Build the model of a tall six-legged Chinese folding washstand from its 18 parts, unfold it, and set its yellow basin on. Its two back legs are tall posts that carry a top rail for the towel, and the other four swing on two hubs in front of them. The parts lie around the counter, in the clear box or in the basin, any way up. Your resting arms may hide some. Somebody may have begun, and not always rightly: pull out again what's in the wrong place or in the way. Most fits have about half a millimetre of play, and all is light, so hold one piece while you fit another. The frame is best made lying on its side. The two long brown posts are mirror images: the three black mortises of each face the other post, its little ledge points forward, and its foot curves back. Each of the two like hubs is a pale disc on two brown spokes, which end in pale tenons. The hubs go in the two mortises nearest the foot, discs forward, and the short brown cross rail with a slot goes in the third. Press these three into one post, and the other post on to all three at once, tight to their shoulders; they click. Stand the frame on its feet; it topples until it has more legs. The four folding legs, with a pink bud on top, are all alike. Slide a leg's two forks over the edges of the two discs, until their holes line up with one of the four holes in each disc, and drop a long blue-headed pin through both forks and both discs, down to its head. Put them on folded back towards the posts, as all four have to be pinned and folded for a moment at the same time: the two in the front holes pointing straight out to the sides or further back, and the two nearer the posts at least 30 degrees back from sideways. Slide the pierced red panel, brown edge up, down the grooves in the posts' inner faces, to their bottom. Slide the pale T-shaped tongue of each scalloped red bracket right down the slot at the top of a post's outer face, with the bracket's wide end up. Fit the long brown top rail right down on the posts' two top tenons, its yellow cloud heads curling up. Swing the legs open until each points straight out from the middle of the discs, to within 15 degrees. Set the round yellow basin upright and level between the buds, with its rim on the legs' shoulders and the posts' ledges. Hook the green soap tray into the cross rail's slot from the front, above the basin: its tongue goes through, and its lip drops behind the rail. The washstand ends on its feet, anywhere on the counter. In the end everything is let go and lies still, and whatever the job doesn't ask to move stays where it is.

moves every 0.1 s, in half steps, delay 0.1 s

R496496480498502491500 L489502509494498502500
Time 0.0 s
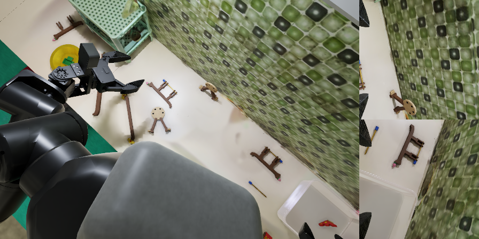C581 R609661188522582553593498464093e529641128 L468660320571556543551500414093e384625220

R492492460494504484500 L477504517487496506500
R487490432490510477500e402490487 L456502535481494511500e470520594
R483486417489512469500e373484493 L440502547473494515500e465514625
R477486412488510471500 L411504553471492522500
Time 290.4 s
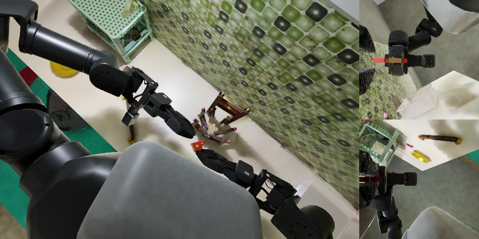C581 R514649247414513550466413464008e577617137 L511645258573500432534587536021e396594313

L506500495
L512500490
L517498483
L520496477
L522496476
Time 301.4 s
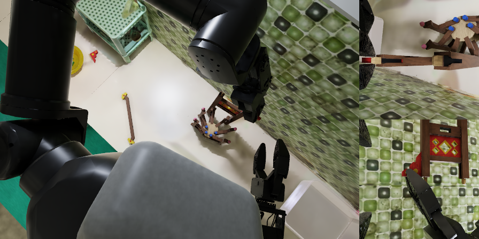C581 R567637257522509597502400508092e580590126 L559642271542586471557500582015e462563321

L500500500499500498507
L501498502
hold
hold
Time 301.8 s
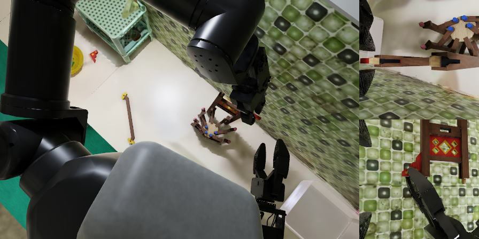C581 R567637257522509597502400508092e580590126 L559642271542586471557500582026e461563321

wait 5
L497490503
L492482507
L483464514498496501500
L476452518495492504500
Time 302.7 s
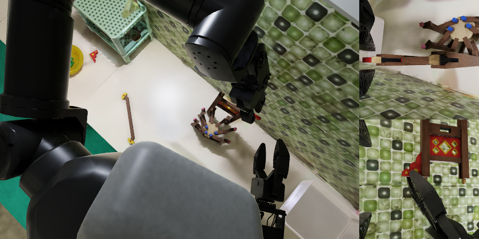C581 R567637257522509597502400508092e580590126 L557640272542586470556501583026e459562321

R497516500493496498496 L470440529485478505500
R493534498489492496500 L462436535480464507500
R490556498482486494472 L449446544468452512492
R487574498475482495473 L439458539456448514492
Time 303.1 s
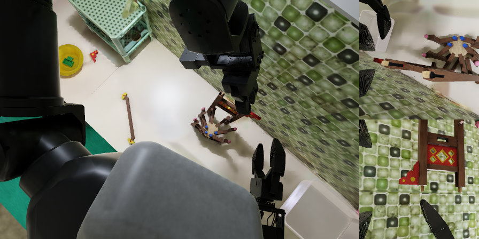C581 R565642257517514597501401514088e580589126 L549629277543584467540515591026e449560323

R489586496474476494460 L424484537446450517489
R486592496475472492467 L414502526440456520493
R493596495475470492460 L408516522437458525492
R490596498478468496466 L405520516437462528494
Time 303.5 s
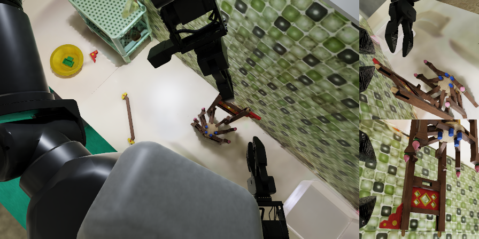C581 R560661256499533594494406533044e580590127 L534625282546574450505554584015e430566325

R494594500482468494462 L414532516441466527494
R492594499483466496474 L421540515446470526500
R493594501486466499487 L438568511456476519500
R497594503489466499500 L457592508465480512500
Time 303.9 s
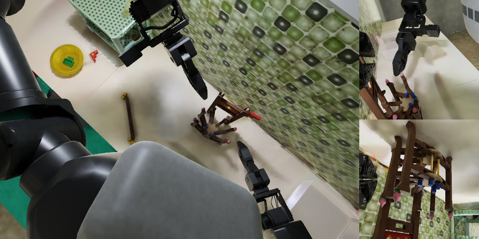C581 R555681254475546585483411543000e580600129 L518631284548558434478581555007e415575323

R497588503492468499500 L474622501477484504493
R498582504496470501500 L487640500485486497494
R500562506498478501500e491566545 L489646494488488495500
R502546506498484501500e493548538 L488648492486488496500
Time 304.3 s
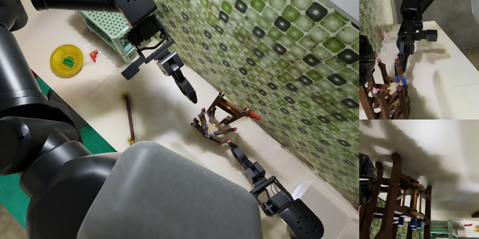C581 R552699253455550574474413542000e579615137 L514655286556548432473588540000e411585322

R502520506500492500500 L491648492486488496500
R507506505 L491652492487490498500
R503498503 L489644491489492496500
L489636494490492498500
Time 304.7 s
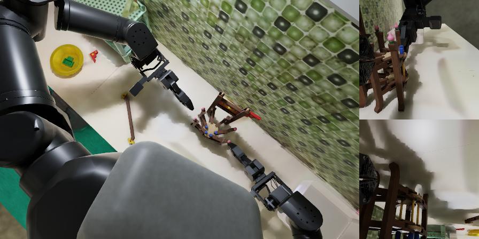C581 R552703254451550572472413541000e578620142 L514683286564539434476592530000e417597323

L489606494492494499500e553554497
L492580494494496500500e546542495
L495542497
L495518497
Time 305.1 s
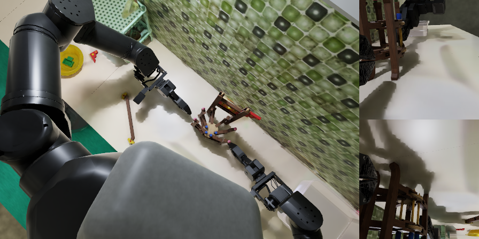C581 R552703254452550572472413541000e578620142 L513701285568534435477594525000e426606322

hold
hold
hold
R495504504 L506504492
R492508509 L511506488
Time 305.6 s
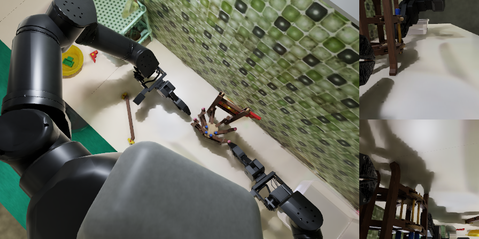C581 R552703254452550572471413541000e578620142 L513702285568534435476594525000e427608322

R486514517 L518510482
R484518522 L523512478
R483520523 L526512475
R483520523 L526512475
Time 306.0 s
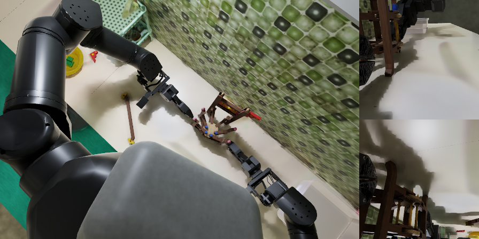C581 R550705257452550572471413541000e577623144 L516704282567534435476594524000e429609322

R485516513500502500500 L517510477500496500500
R485510505500504500500 L510506478500492500500
R485506492498506501500 L497502479498488501500
R487504485498508501500 L493498482498484501500
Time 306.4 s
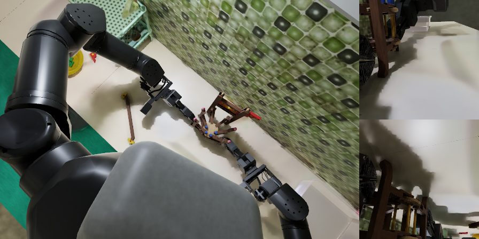C581 R547708260453550573472413541000e576626145 L519706278570535438475594524000e429611321

R491502484498510501500 L490498485500480500500
R488502484500510503500 L490498485500480500500
R488500484500510503500 L488498484497480500500
R488502484500508503500 L491496484497478500500
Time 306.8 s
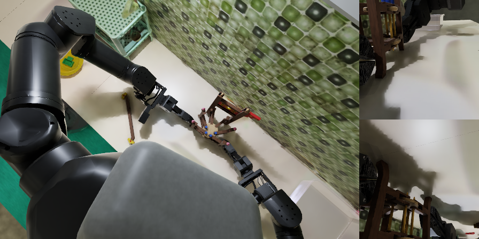C581 R546708258459550576475413543000e574625141 L518707276578535448472594521000e422612319

R487500485498508501500 L490498482497480500500
R488500486500510500500 L490498482498480501500
R487500485500510500500 L493498485498480501500
R486502483498510501500 L493496482497480500500
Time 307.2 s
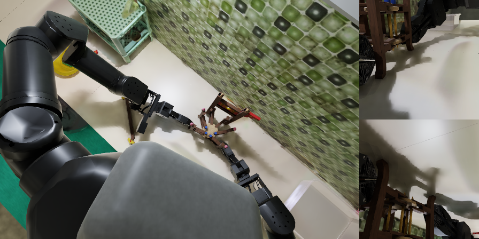C581 R545708256464550579478413545000e572623136 L517707274585535460469594516000e415613317

R487502485500510503500 L494498484497480500500
R487502485500510503500 L493498482497480500500
R487502485498508501500 L493498482498480501500
R485500486498508501500 L493500482498480501500
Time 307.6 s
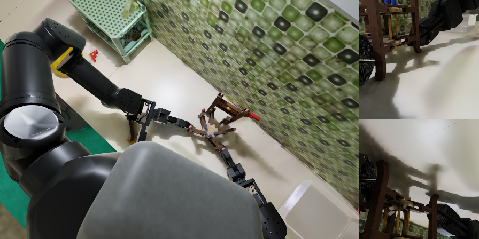C581 R543708253470550581482413546000e570622133 L516706271590535473467594511000e412615314

R487500488500510500500 L494498481497480500500
R484502487500510500500 L496498480498480501500
R480502486500508503500 L498496476497480500500
R480502486500508503500 L499496477497480500500
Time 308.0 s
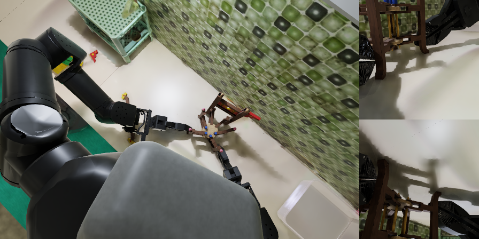C581 R541708252476550583485413547000e568622130 L514706270593535487465594507000e410620311

R484502487498510501500 L497498479497480500500
R482502489498510501500 L499498477499480498500
R481502490498510501500 L499500477497480500500
R479502491500510503500 L502498477497480500500
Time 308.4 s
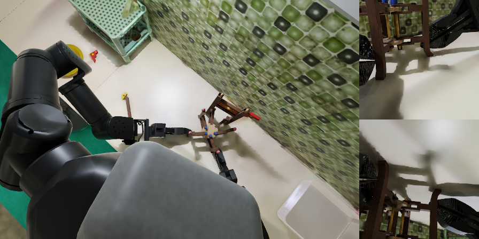C581 R539708250482550585488413549000e566622128 L514707267594535502465594502000e410626306

R478502493500508503500 L504496480497480500500
R479502491500508503500 L504498478497480500500
R481500493498510501500 L503498479499480498500
R479502494498510501500e473512487 L503498479497480497500
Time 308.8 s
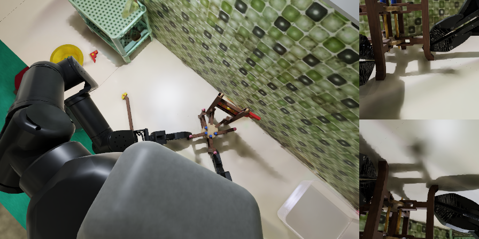C581 R537708249488550586492413549000e563623126 L514706264592535515465594496000e412634300

R480500496501508502500 L503500485499484498500
R488502495501506502500 L504500489499488498500
R495500497 L503500495
R496498498
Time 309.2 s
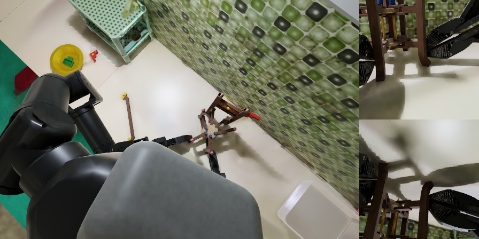C581 R534708248492550586494413550000e559625124 L514706262591534524467594492000e413640293

hold
hold
hold
hold
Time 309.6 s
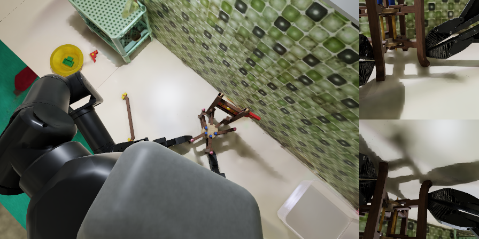C581 R534708248492550586495413550000e559625124 L514706261591534525467594492000e413641292

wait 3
L491498502
L484496503
L469490501
L458484497497502500500
R503498495 L452484502486502502514
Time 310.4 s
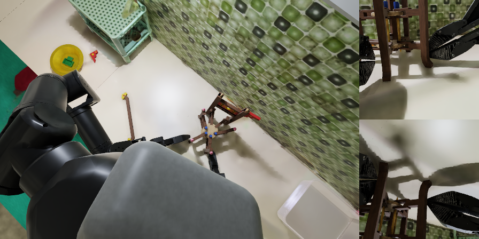C581 R534708248492550586495413550000e559624124 L511705262591533525468594492000e410638294

R506494489 L454482511477502501506
R512486477 L465480533464502502507
R514476464 L476482552454504502500
R525458468494500508514 L495468573456504504508
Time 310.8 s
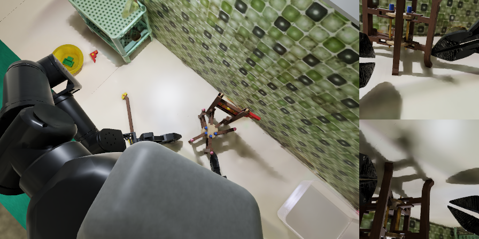C581 R535706245492549587495413549000e562620123 L502703263591540513465589471006e400625300

R533442477489500512506 L504460575457504508506
R555416503486500517508 L525438571462508514510
R564404519481500524500 L536422566469514519507
R582388540480502523508 L554398562473520521506
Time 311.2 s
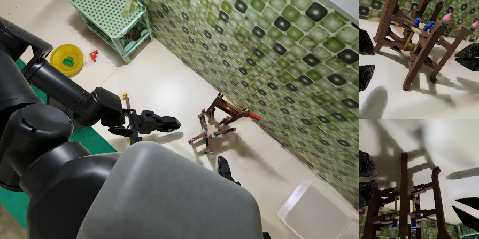C581 R543694241486557581507419558006e573603123 L503696274585552493453570446015e392604308

R583386544477502522507 L561390561476522524500
R570398548477502522509 L567386559479522521500
R562412550477504520507 L564394553480522517500
R533442553473508521505 L552420545486516512500
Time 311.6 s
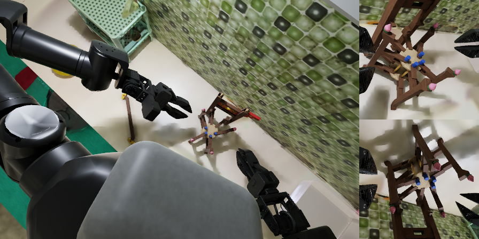C581 R556674247475568569523435572015e582588129 L512677283570563468432546442019e392593310

R511458559470512520500 L540440537491512508500
R485466563471512522500 L520470517495506504500
R474470565473512521500e490648593 L512486511
R473478555479508515500e497602595
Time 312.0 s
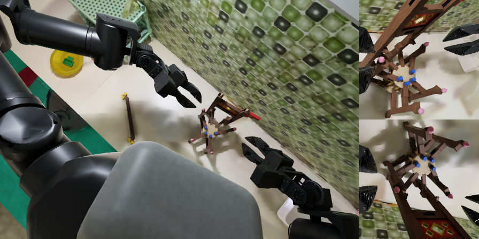C581 R558669256469579552539460583018e580610136 L518668288564565459426538445019e396593314

R477480544485506513500
R494490524491504505500
R498494513
hold
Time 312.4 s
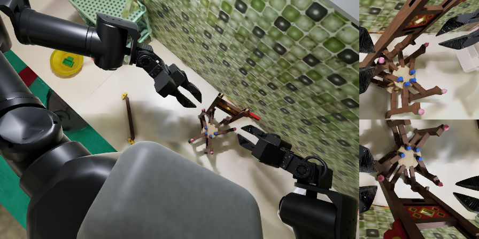C581 R554666263466582546544471585018e580623149 L518668288564565459426538444019e396593314

hold
hold
R498506504 L503504497
R497510505 L508510493
R492518507 L514516488
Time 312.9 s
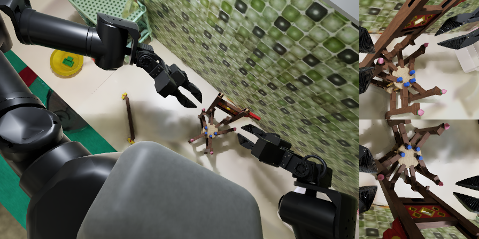C581 R554667263466582546544471585018e580623150 L519668288565564459426539445019e397593314

R491524511 L517524486
R488528510 L518526484
R488528510 L518528484
R491522502 L508522485
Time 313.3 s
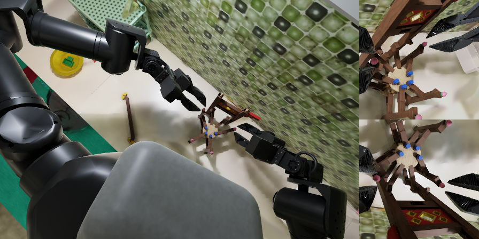C581 R552672265466582546544471585018e579625151 L523671285565564459426539445019e400596316

R492516494 L497518484
R496510480 L483512486
R498506470 L472506482
R496502464 L466504482
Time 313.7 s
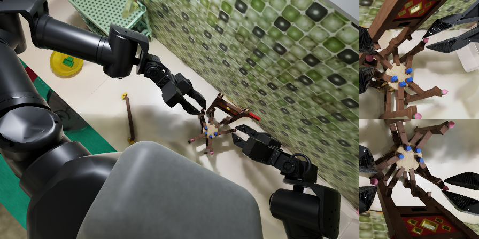C581 R551674263466582546544471585018e578625149 L522674283565564459426539445019e401597316

R493502464 L465504478
R487500466 L467506473
R485500468 L470506471
R485500473 L475506474
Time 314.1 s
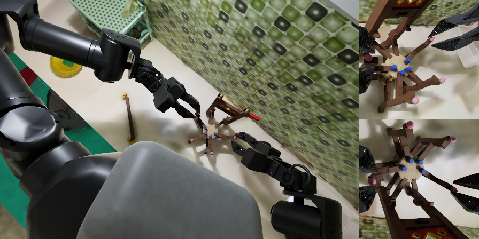C581 R550674257466582546544471585018e578621142 L517674279565564459427539445019e397595314

R489502481 L482504479
R492502488e492502491 L488504489
R496500495 L492504494
L496504498
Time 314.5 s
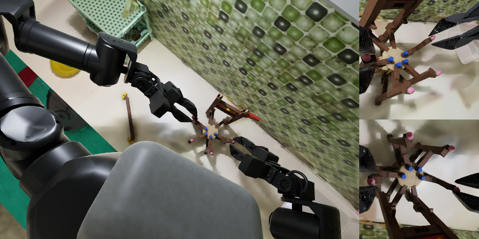C581 R549675254466582546544471585018e577620139 L515674276565564459426539445019e395594313

L496504498
L496504498
L496504498
L496504498
L496504498
L496504498
L497502500
L499502498
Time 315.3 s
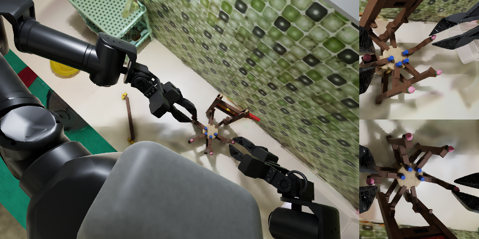C581 R548675254466582546544471585018e577620139 L514674276565564459426539445019e395594312

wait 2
R503496497
R503492495
R508484488
R511476485
R514472485 L495496504
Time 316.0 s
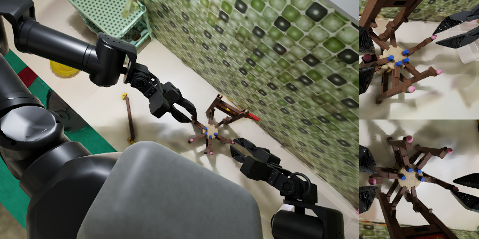C581 R549672252465582546544471585018e577618138 L514674276565564459426539445019e394594312

R514472485 L490490506
R512478487 L477480517
R511482491 L468472525503502500500
R503492495 L446478541508504501500
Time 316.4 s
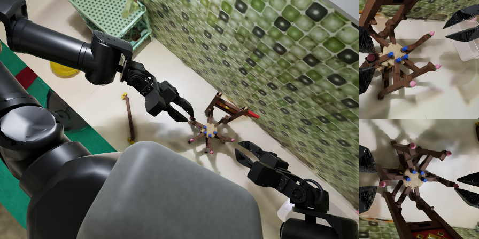C581 R551667250465582546544471585018e578613135 L510673277563565458425537445019e391591310

R502498499 L430484550514506501500
L404504567521508506510
L391516573525512508510
L382526578526512509514
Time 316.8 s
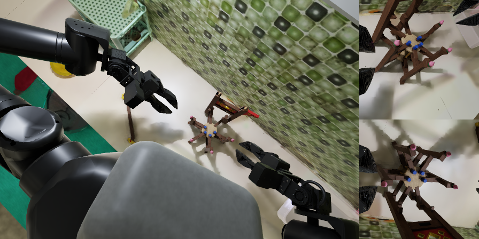C581 R551667249466582546544471585018e578612134 L494671286559571461421541455024e382582303

L378528576525514510510
L374530574523514512513
L375528576523514512509
L377528575523516512513
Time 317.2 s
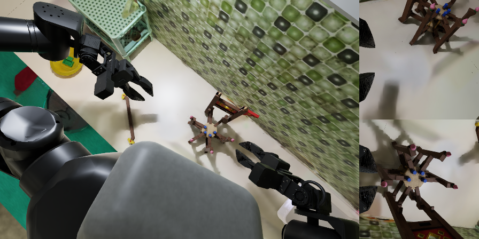C581 R551666249466582546544471585018e578612134 L469678299549581467413541473038e376574294

L378528576523516512509
L378526576523516512513e487500479
L377524575523518512509e488504484
L382524575522518513511
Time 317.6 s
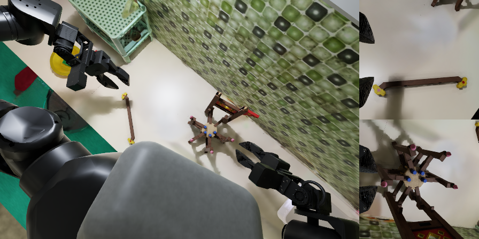C581 R551666249466582546544471585018e578612134 L443684312537590475407536492052e374572291

L382524575520518514507
L382522575519518513506
L385522575520520511500
L387522577519520513500
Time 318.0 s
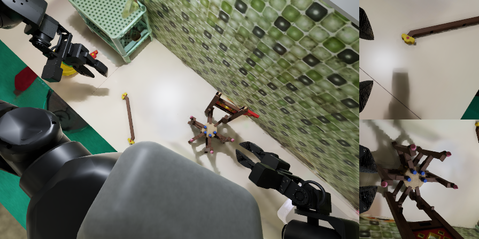C581 R552667249466582546544471585018e578612134 L417690326524596484404526511061e374573290

L387522571517520514500
L384524571516520515500
L384524568515520514500
L392524564513520515500
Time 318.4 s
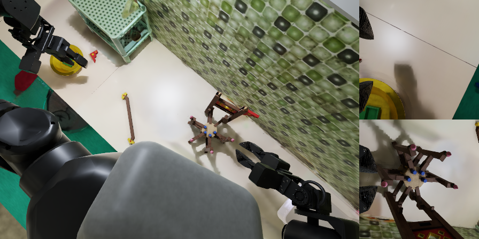C581 R552667249466582546544471585018e578612134 L392696340511599493405513529061e375575292

L398524556510518515500
L426518543506514510500
L443512528505508509500
L473506515504504505500
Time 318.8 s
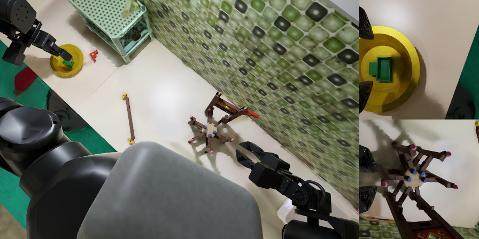C581 R552667249466582546544471585018e578612134 L373700351501600499409501541061e377577296

L491502505
L503500503
L503498503
L503498503
